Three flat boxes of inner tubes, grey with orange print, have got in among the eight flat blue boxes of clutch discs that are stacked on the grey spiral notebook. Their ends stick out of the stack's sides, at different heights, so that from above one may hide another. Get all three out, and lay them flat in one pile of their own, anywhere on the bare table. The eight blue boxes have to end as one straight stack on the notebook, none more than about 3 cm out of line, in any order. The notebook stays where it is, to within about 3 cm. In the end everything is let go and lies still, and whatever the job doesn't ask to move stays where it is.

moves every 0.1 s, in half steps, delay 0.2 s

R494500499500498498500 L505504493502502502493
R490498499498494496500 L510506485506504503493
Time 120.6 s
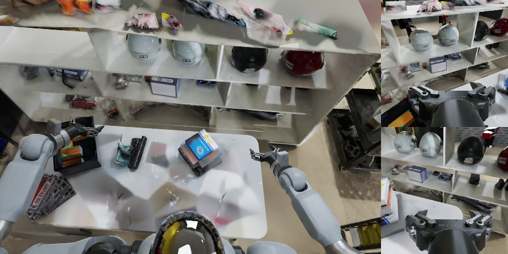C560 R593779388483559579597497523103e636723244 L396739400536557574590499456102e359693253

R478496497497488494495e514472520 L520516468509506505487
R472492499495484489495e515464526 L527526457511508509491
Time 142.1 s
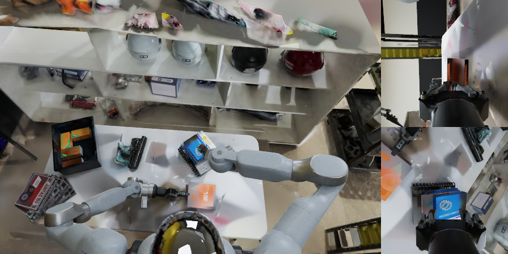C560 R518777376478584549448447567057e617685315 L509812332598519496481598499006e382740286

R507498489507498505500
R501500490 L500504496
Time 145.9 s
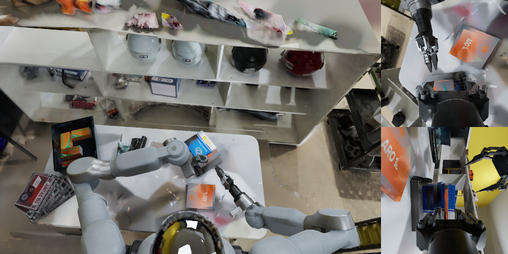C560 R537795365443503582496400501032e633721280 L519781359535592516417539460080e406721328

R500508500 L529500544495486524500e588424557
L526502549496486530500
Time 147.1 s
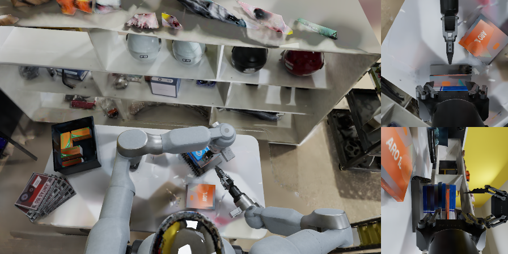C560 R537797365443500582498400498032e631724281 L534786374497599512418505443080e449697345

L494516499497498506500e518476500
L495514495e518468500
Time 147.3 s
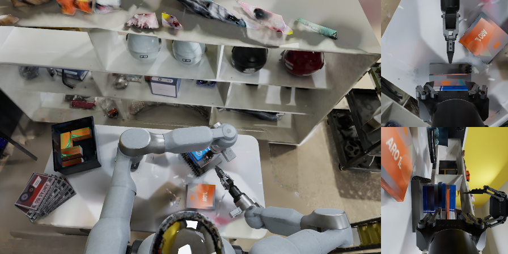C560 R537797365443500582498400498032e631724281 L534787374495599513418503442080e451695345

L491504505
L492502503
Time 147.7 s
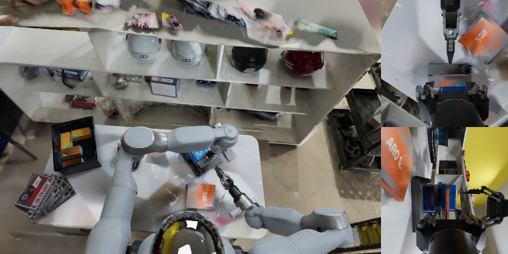C560 R537797365443500582498400498032e631724281 L533789374493599512419501442080e453691345

L496500498
L496502498
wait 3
R491500511 L491508507500498500500
R481500522 L484516514
R469498541 L482528520500496500500
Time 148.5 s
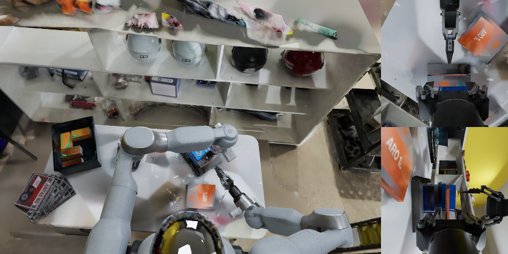C560 R537797365442500582498400498032e631724281 L533789374492599512419501441080e453691345

R463496554 L482538516e500502500
R464494552502498500500 L487534509e504496500
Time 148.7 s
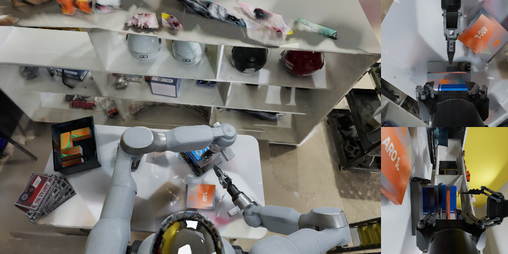C560 R534797367442500582498400499032e630725283 L531790376492599512419501441080e453691345

R468496545 L491520509
R480500534 L501504508
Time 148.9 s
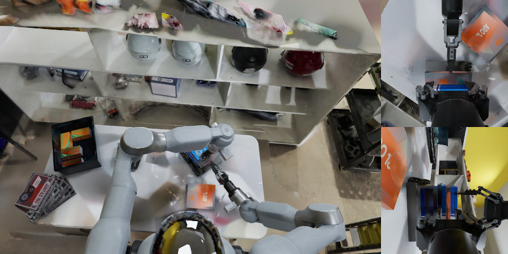C560 R530797372442500581499400498032e628727286 L530794377492599511420501440080e452692345

R485498524 L502502502
R494498513
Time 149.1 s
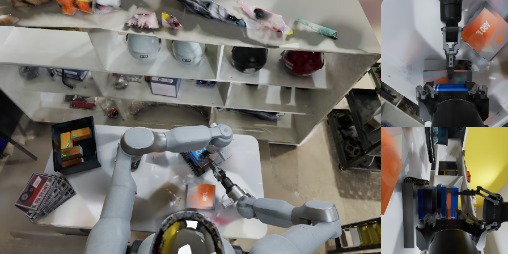C560 R527797376442499581499400498032e626728288 L529795378492599512420501440080e453692345

R499498508
R502500504500500500468 Le508488499
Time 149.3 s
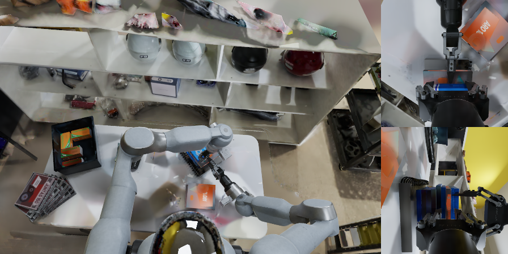C560 R526797378441499581499400498032e625728290 L529796378492599512420501440080e453692345

R502500502500500500468 Le508488499
R502500502500500500479 L500498504
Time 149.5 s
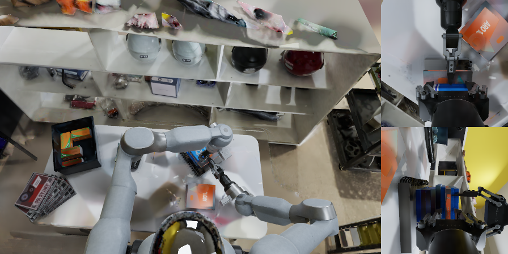C560 R526797378441499581499400498027e625728290 L529796378492599511420501440080e453691345

R500496502500500500493
R500496502500500500494
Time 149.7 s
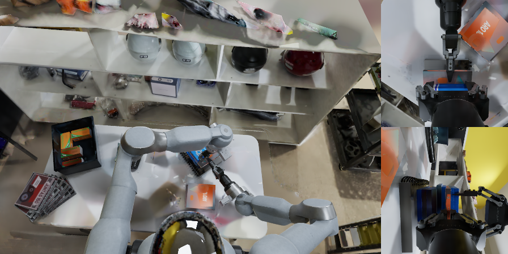C560 R526797378441500581498400498008e625728290 L529796378492599512420501440080e453690345

R500496502500500500494
R504496497 L500500502
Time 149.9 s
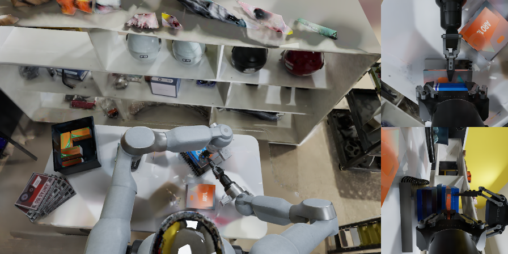C560 R526797379441500581498400498007e625728290 L529796378492599512420501440080e453690345

R507496489 L500500504
R522496468 L497500506
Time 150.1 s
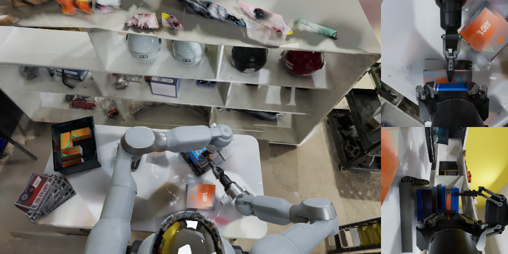C560 R526797378441500581498400499007e625728290 L529796378492599512420501440080e453690345

R534496450 L495500507
R542496438 L493500509
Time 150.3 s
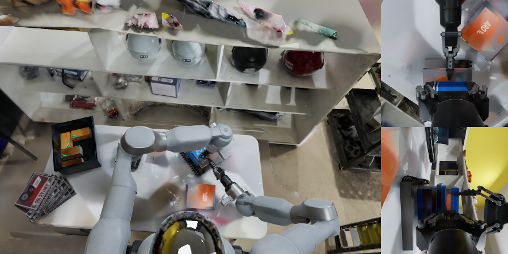C560 R528797377442500581498400499007e626727289 L529796378492599511420501440080e453690345

R542498437 L493500511
R540498438 L493500509
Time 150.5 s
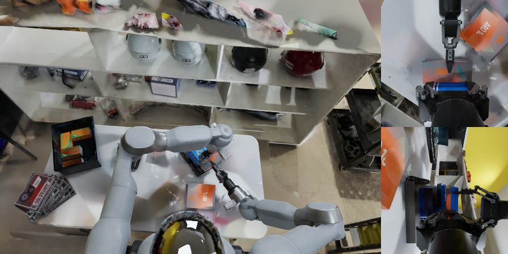C560 R532797372441500581498400499007e628726285 L529796378493599511420501440080e453690345

R542498438 L493500507
R542498438 L493500507e504488500
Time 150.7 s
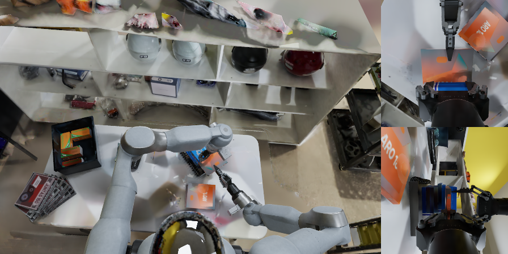C560 R536797366442500581498400498007e631724282 L529796378493599511420501440080e453690345

R542500437e522482450 L495500507e504488500
R540502434e520482452 L498498504
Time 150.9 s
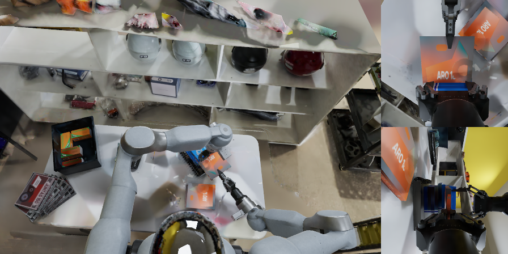C560 R540796360442500581498400498007e633722278 L529796379493599511420501440080e453690345

R544502437498498500495 L502498496
R537506444 L505500493
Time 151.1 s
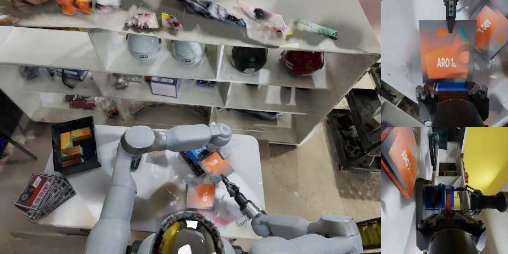C560 R544796354441499581498400498007e635720273 L528796380492599512420501440080e453689345

R523510446497488496495 L510500485
R507512444497476496494 L517498478
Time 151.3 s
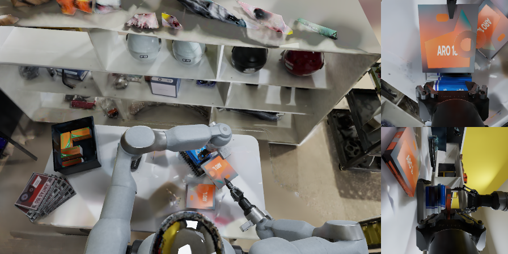C560 R548795348441499580498400497007e637718270 L528796380492599512420501440080e453689345

R497514459495468493494 L519482474
R487514470495464491494 L517468474
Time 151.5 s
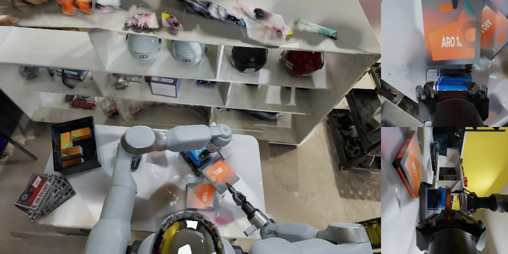C560 R549796342435500576498400498007e638715268 L529796379492599512420501440080e454689345

R481512476497464492494 L514444482
R481514476497464492494 L512432481
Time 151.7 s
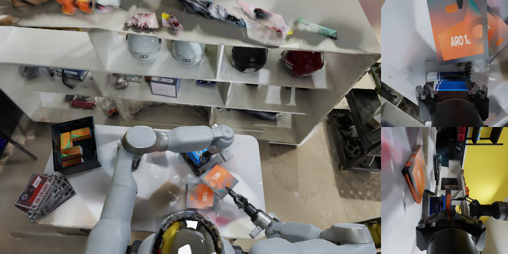C560 R547797338426502567496400499007e639713268 L530794377492599512420501440080e454688345

R492512485497478494494 L509454491
R490510487497478494494 L505470493
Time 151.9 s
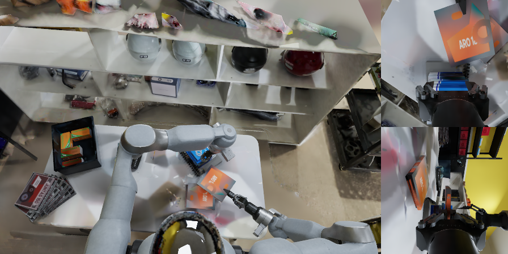C560 R545798335418505557494400500007e639711269 L531788375492599512420501440080e454685345

R479514473495466493494 L501472490e507462495
R472520483497462492494 L505474493e509460495
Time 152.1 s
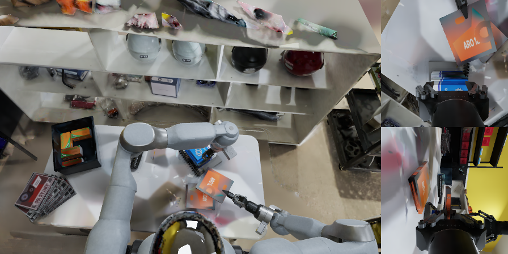C560 R543798333413507550492400500007e639710270 L532784375492599512420501440080e454681344

R464526494497462492494 L502486498
R459534503497466494494 L501502494
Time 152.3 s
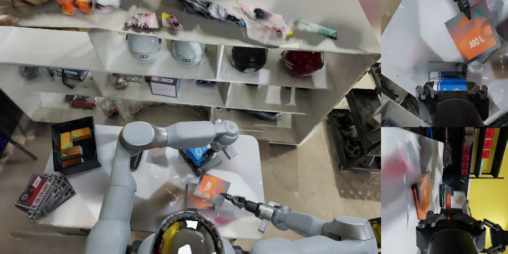C560 R541799330408509538490401500007e639710272 L532780374492599512420501440080e454679344

R462536512499472494494e474532549 L500500496
R469532510499478494494e475530539 L500500496
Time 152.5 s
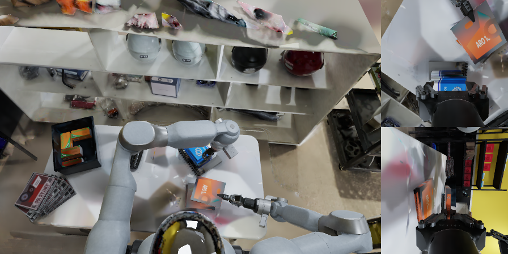C560 R537802330404512525488401500007e637712277 L532780374492599512420501440080e455677344

R480522512498488496494 Le508484497
R485522506498492498494 L500502496e510482497
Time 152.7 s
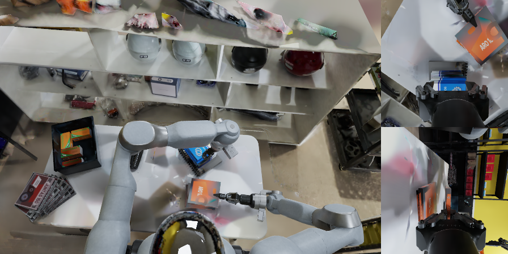C560 R533805330402513515486401499007e634715282 L532780374492599512420501440080e455677344

R489522505498492498494
R490520503498492498494 L502502496
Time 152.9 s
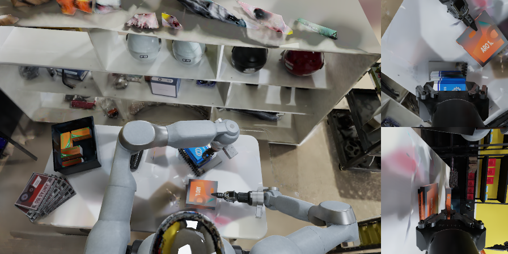C560 R531807331402514511485401499007e633717285 L532780374492599512420501440080e455676344

R492518503500494498494
R492518503500496498494
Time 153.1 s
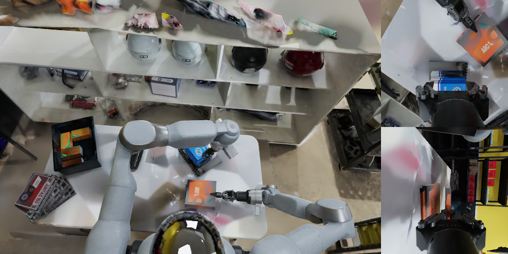C560 R529808332401515508485401499007e631718287 L532780374492599512420501440080e455675343

R494516501
R496516498498498498494
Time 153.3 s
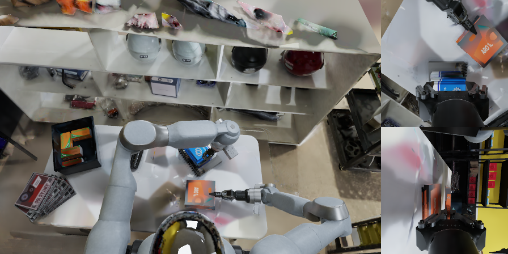C560 R529809332401515507485401498007e630719289 L533780373492599512420501440080e456675343

R500518496
R500516496 Le506488497
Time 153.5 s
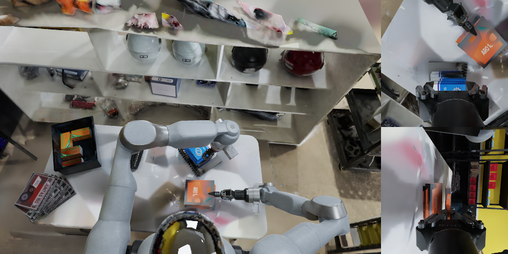C560 R528810333401516506484401498007e629720290 L533780373492599512420501440080e456675343

R501512494 Le506488497
R500506496 L498498504
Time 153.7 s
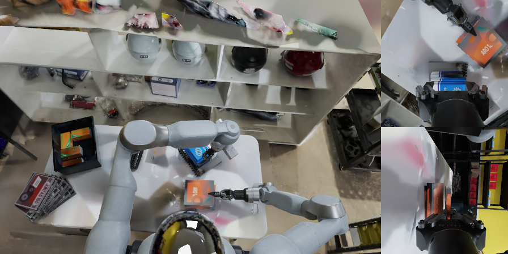C560 R528812333401516506484401498007e629720290 L533780373492599511420501440080e456674343

R500506496
R500506496
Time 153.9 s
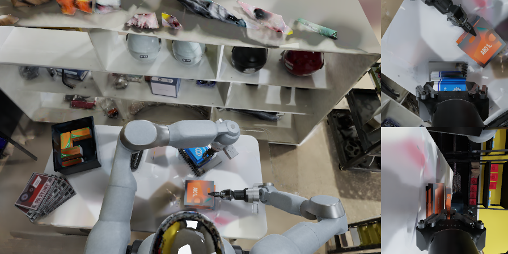C560 R528812333401516505484401498007e628721290 L533780373492599512420501440080e456673343

R500504496
R500504496
hold
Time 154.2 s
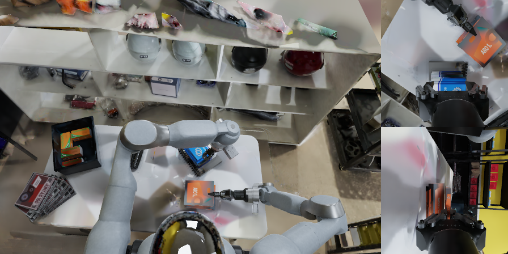C560 R528812332401516505484401498007e628721290 L533780373492599512420501440080e456673343

hold
hold
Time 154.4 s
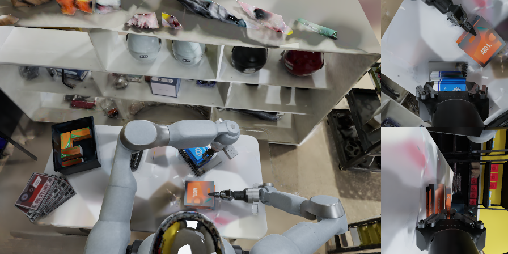C560 R528812332401516505484401498007e628721290 L533780373492599512420501440080e456673343

hold
hold
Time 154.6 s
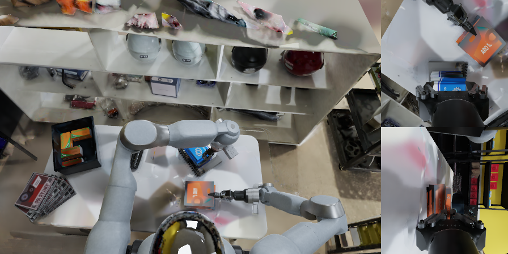C560 R528813332401516505484401498007e628721290 L533780373492599512420501440080e456673343

R502500500500500500517
R502500500500500498517
R506502501499500488514
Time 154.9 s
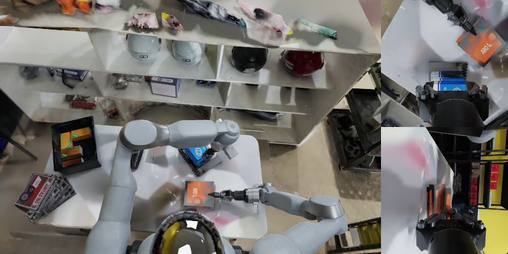C560 R528813332401516505484401498008e628721290 L533780373492599512420501440080e456673343

R510504501499500478500
R536498500500498484500
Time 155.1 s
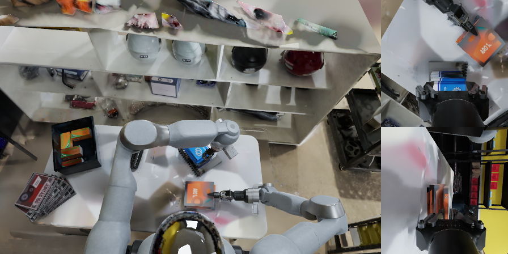C560 R528813332402518505481402498020e629720290 L533780373492599512420501440080e456673343

R559494497499498492500
R573480499499500494500
